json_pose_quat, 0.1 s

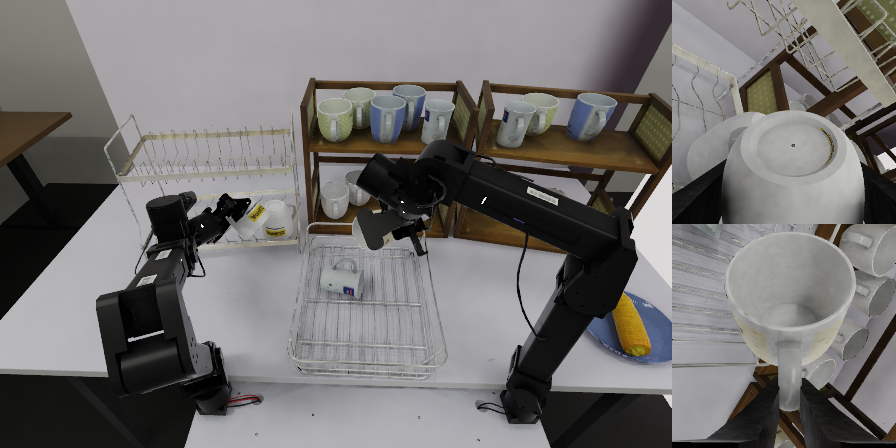R 243 -57 242, 65 1 -76, 70 37 61, 13. L 332 289 190, 85 -49 -18, -21 -63 74, 73. Camera -322 50 704, 76 2 -65, 2 -100 0
{"right": {"position": [0.243, -0.057, 0.242], "rotation": [0.285, 0.522, 0.779, 0.200], "gripper": 0.013}, "left": {"position": [0.332, 0.289, 0.190], "rotation": [0.408, 0.757, 0.128, 0.494], "gripper": 0.073}}

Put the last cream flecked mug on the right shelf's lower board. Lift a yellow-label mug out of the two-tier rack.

{"right": {"position": [0.277, -0.111, 0.239], "rotation": [0.230, 0.657, 0.674, 0.248], "gripper": 0.000}, "left": {"position": [0.324, 0.255, 0.222], "rotation": [0.547, 0.713, 0.200, 0.392], "gripper": 0.033}}
